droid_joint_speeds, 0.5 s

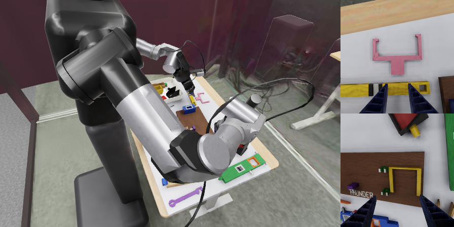R joints -32 -56 36 -93 -71 66 -54, 364 -226 119, 15 31 -94, -11 -94 -33, 66. L joints -32 34 -43 -82 23 54 52, 454 173 48, 49 -9 -87, -17 -98 0, 31. Camera -19 -605 821, 26 64 -72, 92 -38 0

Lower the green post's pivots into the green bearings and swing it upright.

[-0.15, 0.09, 0.14, 0.34, 0.24, -0.05, -0.23, 0.36, 0.00, 0.00, 0.00, 0.00, 0.00, 0.00, 0.00, 0.70]
